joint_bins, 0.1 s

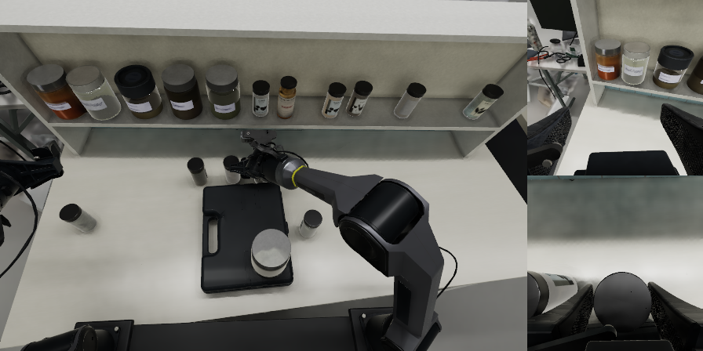R joints 35 121 -81 -32 38 63, 414 -55 64, 49 -3 -87, -2 -100 2, 57. L joints 15 52 -40 -4 18 4, 297 374 309, 88 22 -42, 24 -97 0, 99. Camera 14 -21 694, 51 -5 -86, -5 -100 3

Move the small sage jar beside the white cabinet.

128 128 128 128 128 128 36 128 128 128 128 128 128 254
